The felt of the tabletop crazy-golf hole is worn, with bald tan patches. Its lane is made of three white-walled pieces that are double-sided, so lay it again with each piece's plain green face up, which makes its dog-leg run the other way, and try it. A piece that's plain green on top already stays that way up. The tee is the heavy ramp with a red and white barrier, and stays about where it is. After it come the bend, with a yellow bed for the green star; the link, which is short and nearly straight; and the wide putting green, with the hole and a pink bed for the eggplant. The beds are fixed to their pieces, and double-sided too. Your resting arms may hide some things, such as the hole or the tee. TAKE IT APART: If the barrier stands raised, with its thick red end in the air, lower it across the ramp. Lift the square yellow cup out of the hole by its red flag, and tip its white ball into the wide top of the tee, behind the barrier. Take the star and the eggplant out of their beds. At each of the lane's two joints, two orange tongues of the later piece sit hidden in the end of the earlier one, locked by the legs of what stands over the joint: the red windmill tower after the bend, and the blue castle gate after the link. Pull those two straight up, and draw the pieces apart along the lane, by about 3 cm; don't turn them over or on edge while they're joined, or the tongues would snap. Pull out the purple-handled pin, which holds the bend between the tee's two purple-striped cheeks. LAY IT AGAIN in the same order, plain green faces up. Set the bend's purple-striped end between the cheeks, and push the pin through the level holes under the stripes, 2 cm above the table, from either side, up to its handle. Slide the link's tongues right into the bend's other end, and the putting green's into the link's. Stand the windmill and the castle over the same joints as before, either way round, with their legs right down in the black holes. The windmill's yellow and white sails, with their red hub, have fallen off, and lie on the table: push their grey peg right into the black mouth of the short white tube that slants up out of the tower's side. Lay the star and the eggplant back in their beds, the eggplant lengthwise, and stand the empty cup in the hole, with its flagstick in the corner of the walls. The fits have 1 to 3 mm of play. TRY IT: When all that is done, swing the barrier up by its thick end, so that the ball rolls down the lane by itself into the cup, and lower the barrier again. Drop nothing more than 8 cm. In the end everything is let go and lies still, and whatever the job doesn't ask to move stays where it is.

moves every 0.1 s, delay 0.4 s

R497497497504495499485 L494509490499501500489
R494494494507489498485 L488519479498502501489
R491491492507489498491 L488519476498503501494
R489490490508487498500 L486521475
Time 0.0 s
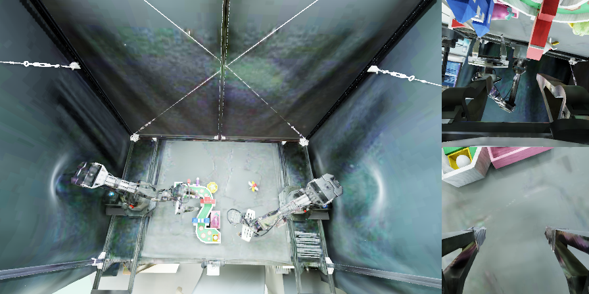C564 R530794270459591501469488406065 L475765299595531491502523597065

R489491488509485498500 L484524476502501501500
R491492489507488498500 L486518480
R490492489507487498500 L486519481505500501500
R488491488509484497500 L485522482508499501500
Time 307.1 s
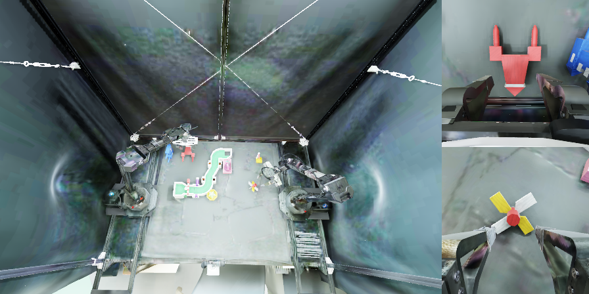C564 R564793333435571474541504409043 L452791391502600507400502502064

R499503495496500500500
R498505494495501499500 L500503499
R498507493494501499500 L500505498
R497507492494500499500 L499508497
R497508491494500499500 L498510495
R496508491494501500500 L498512493498499501500
R496508491494501499500 L498514493497499502500
R497508491494501499500 L497515492497500502500
R497509490494500499500 L498516493497500502500
R496509491495500499500 L497517494497499502500
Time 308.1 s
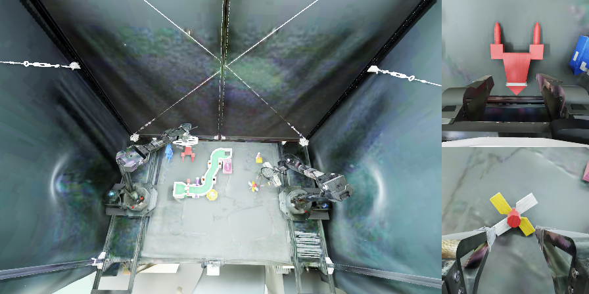C564 R563794333435571473540502409043 L453792392503600509400503503064

R495510490495500499500 L498518494498499502500
R495510490496500499500 L498518494
R495510491495500499500 L498518494
R497508492496500499500 L497515494497500502500
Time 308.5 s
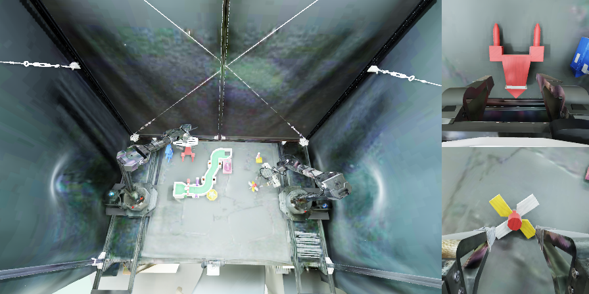C564 R562796332435570472539501408043 L452794391503600508400503503064

R497508492496500500500 L497515494497500501500
R496509492496500500500 L498516494
R496510490495500499500 L497517495
R496510490496500499500 L497517495
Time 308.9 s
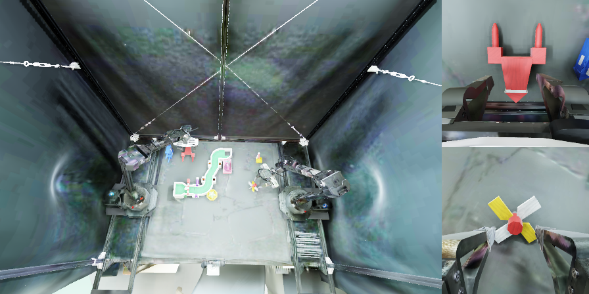C564 R560797331435570472540500408043 L453797392503600508400503502064

R496509491496500499500 L496517495
R498508491496500499500 L496514495
R499506492496500499500 L495511495
R501506493496500499500 L496510494
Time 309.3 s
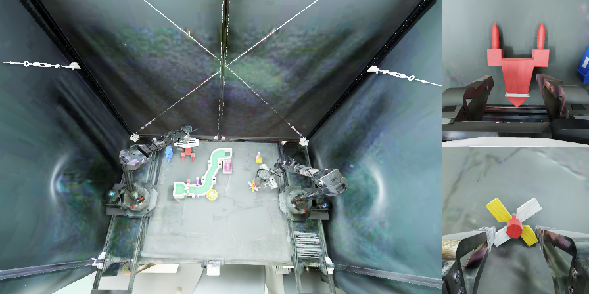C564 R559799331434570472540500408043 L453799392503600508400503502064

R501505493495500499500 L496509494
R501505492495500499500 L496509494
R501504493496500499500 L496509494
R501504494496500499500 L497509494
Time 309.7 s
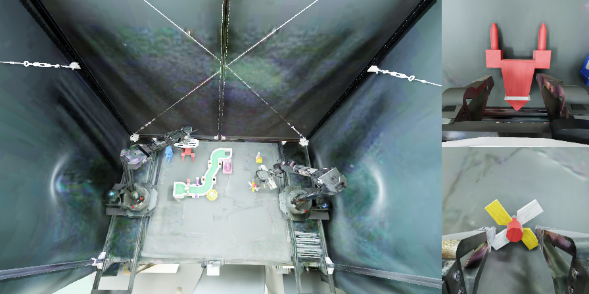C564 R558800330434570472540501408043 L453801392503600508400503502064

R501504494496501499500 L497507495
R501504493496500499500 L497506496
R501504494496500499500 L497505496
R501504494496500499500 L497505497
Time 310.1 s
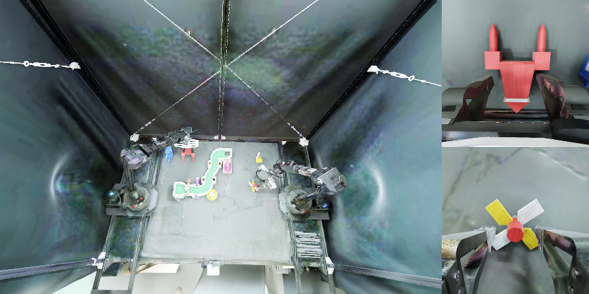C564 R558800330434570472540500408043 L453802391503600508400503502064

R501504494496501499500 L498505497
R501504493496500499500 L499505496
R501504494496500499500 L498505497
R501504493496500499500 L498505497
R501504494496501499500 L498505497
R501504494496500499500 L498505496
R501504493496500499500 L498505497
R501504493496500499500 L498504497
R501504493496500499500 L498504497
R501504494496500499500 L498504497
R501504494496500499500 L498504497
R501504494496500499500 L499503498
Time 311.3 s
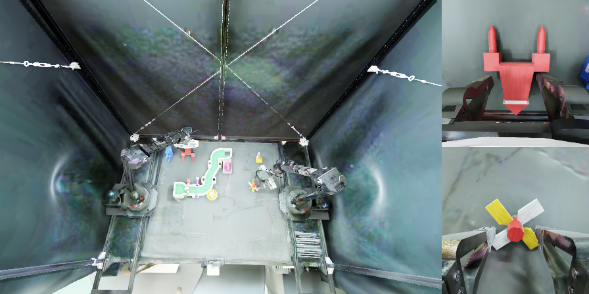C564 R558800330435570472540500408043 L453802391502600507400502502064

R501504494496500499500 L499503497
R501504493496500499500 L499503498
R501503495497500499500 L498503497
R500502496 L499502498
R500502496 L499502498
R500502496 L499502499
R500502497 L499502498
R500502497 L499502498
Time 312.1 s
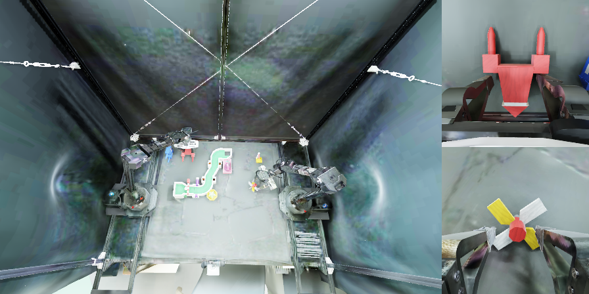C564 R558801329435570470540499408043 L452803391502600506400502502064

R501502496498501499460 L499503499500500501460
R500502497498501500460 L499503499500500501460
R500502497498501500471 L500503498500500501460
R501502498498500499482 L499502499500500501460
R501502497498500499482 L500502499500500500460
R500501497499500500482 L500502498500500500460
R499492497499499500490 L501491498
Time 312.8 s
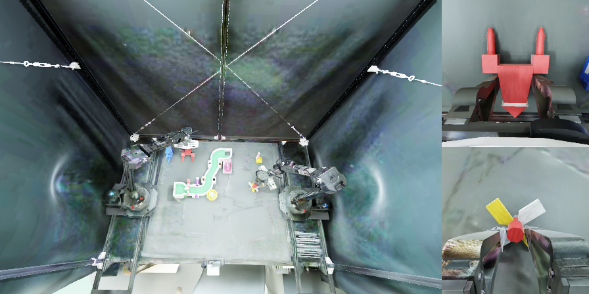C564 R558801329435570470540498408019 L452803391502600507400502502042

R498482497499498500490 L501480498500501500490
R492480496502488500490 L504459495498505500490
R486483496505480500490 L510440494497510498490
R483489494507475499490 L514435489494517497490
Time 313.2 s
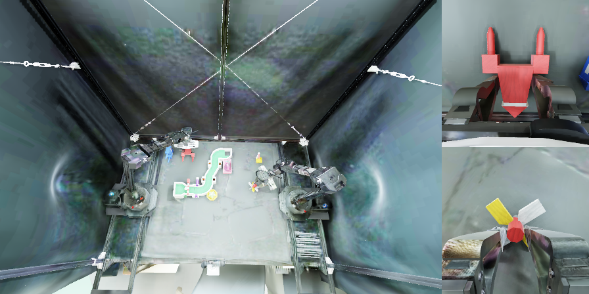C564 R558800329435570470540498408019 L452803391502600507400502502042

R483493495507474499490 L515437483492521497490
R482495495507474499490 L517450481490524496490
R482495495507474499490 L518461479490525495490
R482494494507473499490 L518470480490525493490
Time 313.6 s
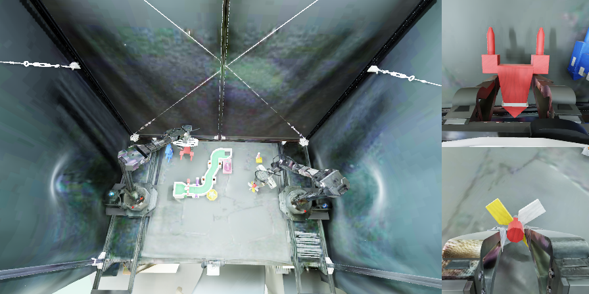C564 R556795327440571463553500415019 L452792389501600501401501510042

R482493495507473499490 L517477479489525493490
R482493495507474498490 L517483480489525492490
R481493496507474498490 L518487480489525492490
R480493495507474498490 L518490480489525491490
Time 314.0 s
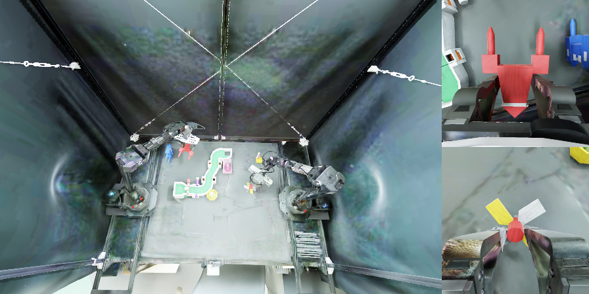C564 R550793325455576453577506436019 L456777383503599488408507538042

R480492495508474498490 L517491480489524490490
R480492495508474498490 L517492480489524489490
R480492495508474498490 L516492480490524488490
R480492496509474498490 L517493480490524487490
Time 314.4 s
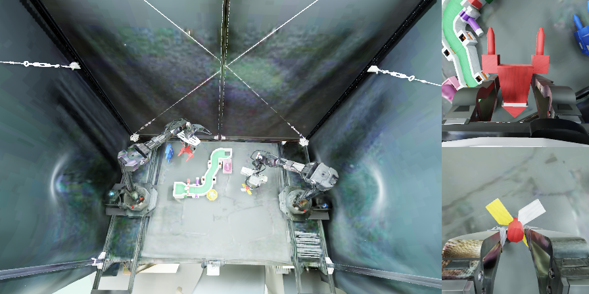C564 R545791323474581448593507465019 L460772377505596473424522562042

R480491496509474498490 L517494480490523486490
R480491495509475497490 L516495480490523486490
R480491496510475497490 L516495480489522485490
R479490495510475497490 L516495479490522484490
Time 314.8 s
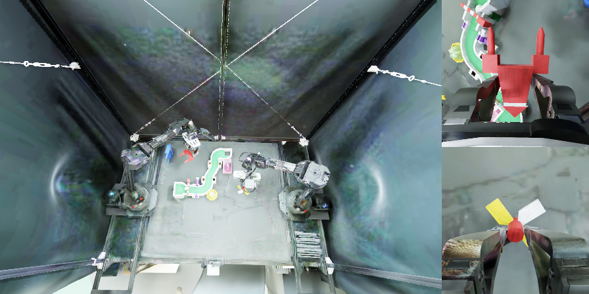C564 R539789322493587451600506496019 L464771371507591459449539577042

R478490496510475498490 L516494480490522483490
R479490495511475497490 L516495480490522483490
R478489495511475497490 L516494481490521482490
R478489495512475497490 L516495480490521481490
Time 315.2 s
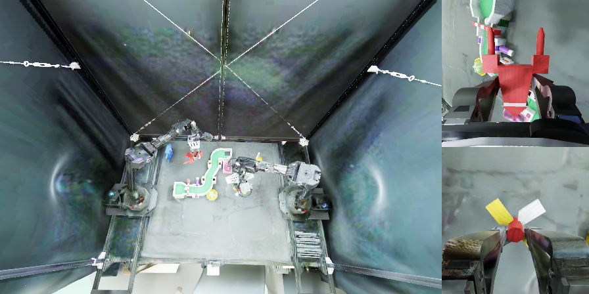C564 R533787320511592461596499527019 L468770366508584446478555581042

R478488496512476498490 L516495480490521480490
R477487496513476498490 L515495479490520480490
R476487496513477497490 L515495480490519480490
R476488495514477497490 L515495480490519479490
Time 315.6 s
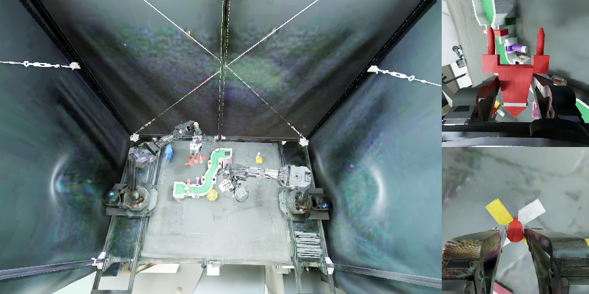C564 R526784319525594479584490553018 L471770360509575434511565575042

R476487495515477498490 L515495480490519479490
R475486495515478498490 L514495480490518478490
R475485495516478498490 L514495480489517478490
R475484495517478499490 L514494481490517477490
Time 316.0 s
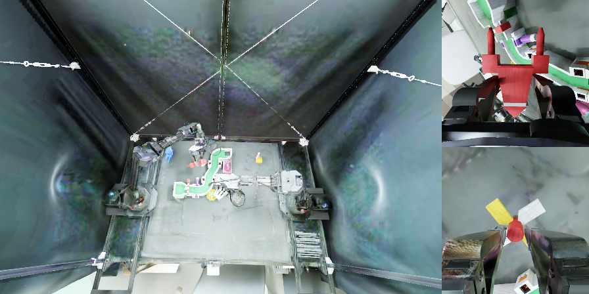C564 R519782317533594502565476572018 L475770355508565424542566562042

R474484495518479499490 L514494481490516477490
R473483495518480500490 L513494480490516477490
R473482495519480500490 L513494481489515476490
R471481495520481501490 L513493481489515476490
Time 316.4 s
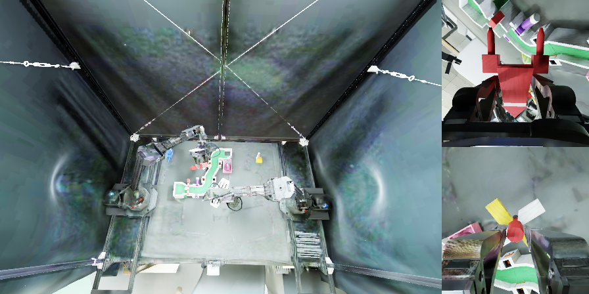C564 R511779316534590527542459581018 L479771350507554416570558543042

R471481494520481502490 L513493481489515476490
R470480494521482503490 L512493481489514476490
R469479493521483504490 L512494481489513475490
R467478491522483505490 L511500483491511478490
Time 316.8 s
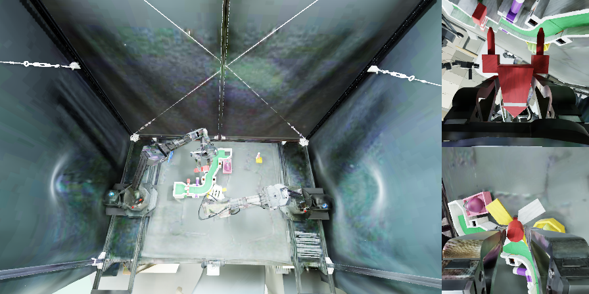C564 R503776314527580554520441578018 L482771345504542410589539523042

R467477491522484506490 L510507485492510481490
R477481494515489505490 L506505489494506489490
R488485497507495504490 L504500492496503495490
R495487501503498503490 L503495494498502497490
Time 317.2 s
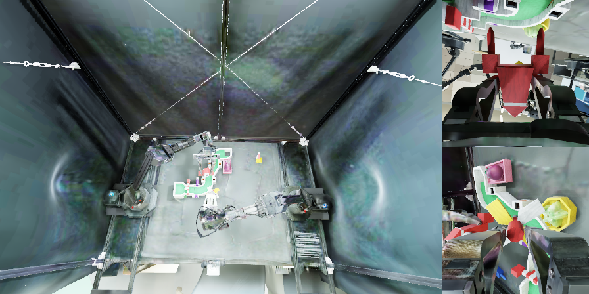C564 R493772312513564576505423564018 L485771340500531405599514505042

R496489502501499502490 L502495495499502498490
R497489502 L502495495
R497489502 L502494495
R498489501 L502494495
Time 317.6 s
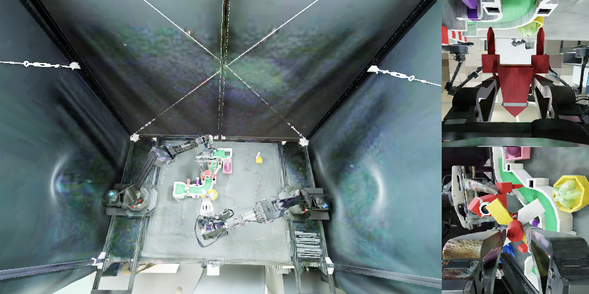C564 R487769310502552586501414552018 L487774338498526403600502499042

R498489502 L502494495
R497490502 L502496496
R497490502 L501496497
R498489502
R498489502
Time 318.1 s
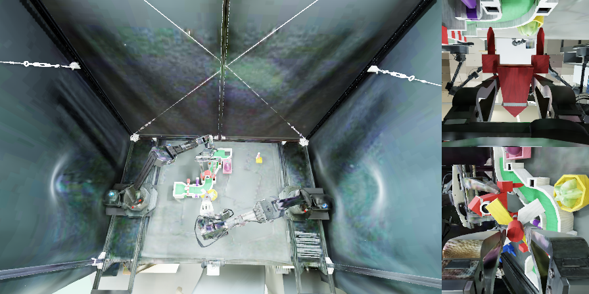C564 R486769310502551586501414551018 L487773338498526403600502498042

R498488501
R497489502
R497490502
R498489502
R498489502
R498489502
R498489502
R498489502
R498489502
R497490502
R498490502
R498489502
R498490502
R498491502
R498491502 L500503500
R498491502 L500506502
R498491502 L499508502
R498491502 L499511503500500502490
R498491501 L498513503
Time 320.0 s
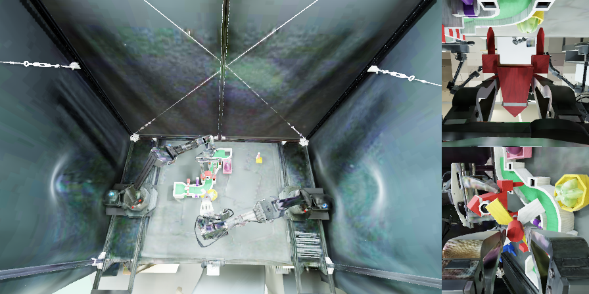C564 R486769310502551586501414551018 L487773337497525403600501497042

R498490502 L499515503
R498490502 L499517504499500503490
R499491501 L499516503499500503490
R499491502 L498516503499500503490
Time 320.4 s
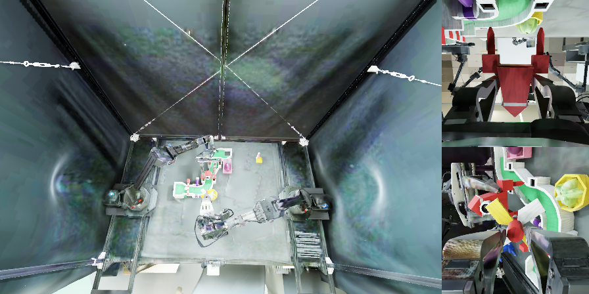C564 R486769310502551586501414551018 L487773337497526403600499497042

R499491502 L499515502
R498491502 L499516502
R498491502 L499517502
R499492501 L498517502
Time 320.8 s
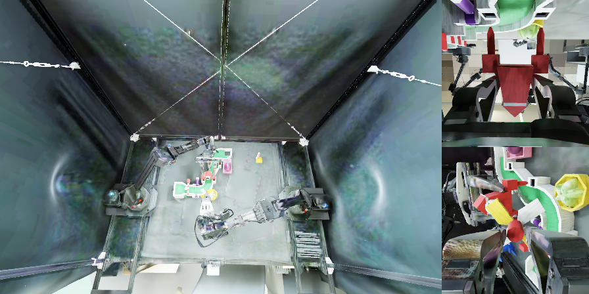C564 R486769310502551586501414551018 L487776337496526403600500496042

R499493500 L498518502
R499492501 L498517502
R499492502 L498517501
R499492501 L498517502
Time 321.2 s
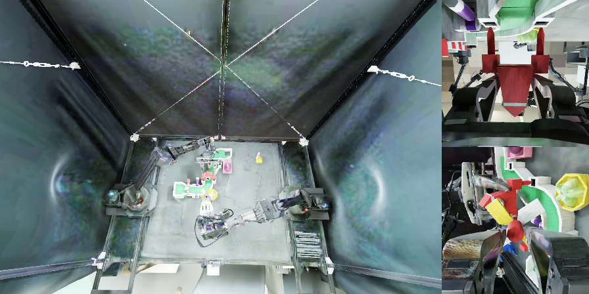C564 R486769310501551586501414551018 L487778337496526403600500496042

R499492500 L498518502
R499492500 L498518501
R498492500 L498518501
R499492501 L498518501
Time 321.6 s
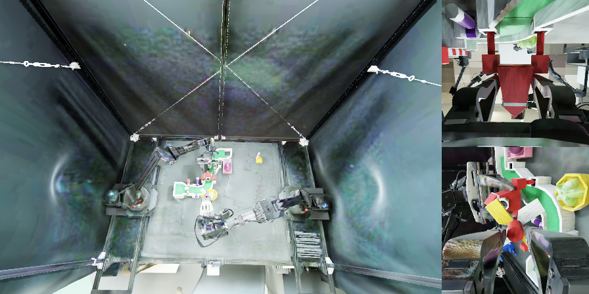C564 R486769310501551586501414551018 L488781337496526404600500496042

R499493501 L498518500
R500493501 L498517500
R500493501 L498515500
R500494501 L498512500
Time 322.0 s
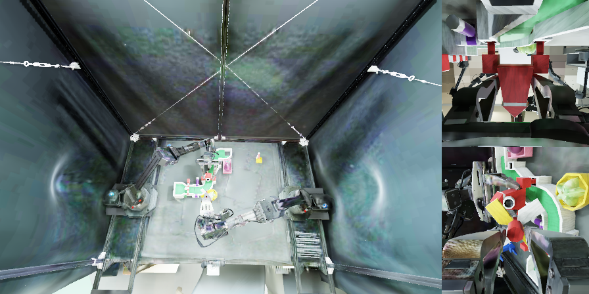C564 R486769310501551586501414551018 L488784337496526404600500496042

R500493501 L498510500
R500493501 L498509500
R500493501 L498509500
R500494501 L497509500
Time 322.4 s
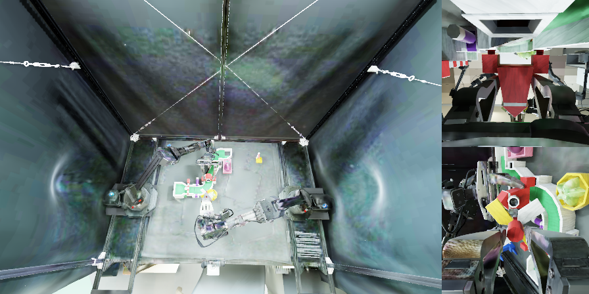C564 R486768310501551586501414551018 L488786337496526404600500496042

R500494501 L497510500
R500494501 L498510500
R500494501 L498509500
R500496500 L498509500
L497509501
L498509500
L497509500
L498509500
